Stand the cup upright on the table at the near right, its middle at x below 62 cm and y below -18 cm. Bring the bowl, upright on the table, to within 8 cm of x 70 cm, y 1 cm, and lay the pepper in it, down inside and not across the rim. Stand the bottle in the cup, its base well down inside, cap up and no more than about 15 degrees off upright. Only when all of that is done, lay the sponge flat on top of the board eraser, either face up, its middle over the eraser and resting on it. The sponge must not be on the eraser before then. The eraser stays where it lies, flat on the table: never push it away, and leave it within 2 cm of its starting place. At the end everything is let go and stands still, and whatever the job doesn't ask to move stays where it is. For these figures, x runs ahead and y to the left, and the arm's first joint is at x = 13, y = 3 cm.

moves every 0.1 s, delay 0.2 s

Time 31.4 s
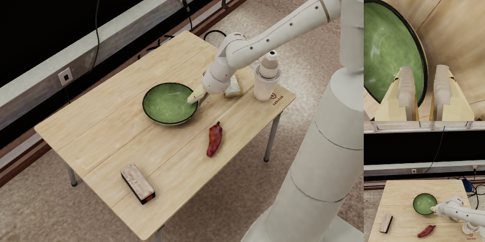C551 R513747471451587499587549502034e617621464

R516468493498502494540
R515468483496504488540
R511469476496503487525
R511472473496502487507
R505483484498501493500
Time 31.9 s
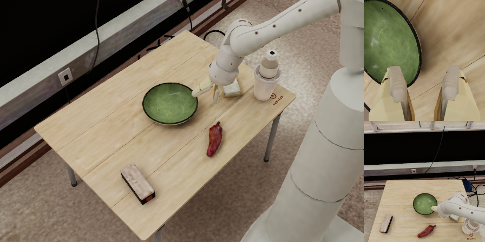C551 R521735466462593496593538496070e621612457

R499493496
hold
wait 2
R500501496500501498500e496498500
R501507486499501495500e486497502
R502515474499502491500e474496505
